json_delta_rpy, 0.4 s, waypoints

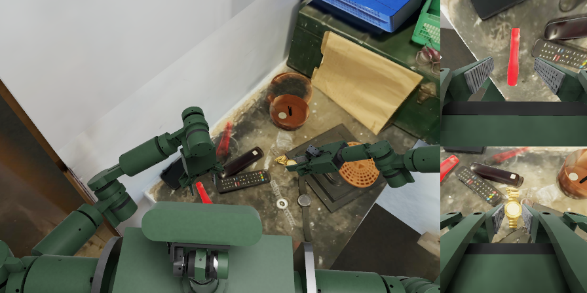R 484 -252 89, 31 48 -82, 83 -55 -1, 34. L 379 48 94, -8 -4 -100, 49 -87 0, 73. Camera -123 -34 1145, 53 3 -85, 5 -100 0

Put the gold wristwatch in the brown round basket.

{"right": {"position": {"x": 123.2, "y": -0.9, "z": 8.3}, "rotation": {"roll": 0.4, "pitch": -6.3, "yaw": -14.5}, "grip": 0.33}, "left": {"position": {"x": 0.1, "y": -0.1, "z": 0.0}, "grip": 0.88}}
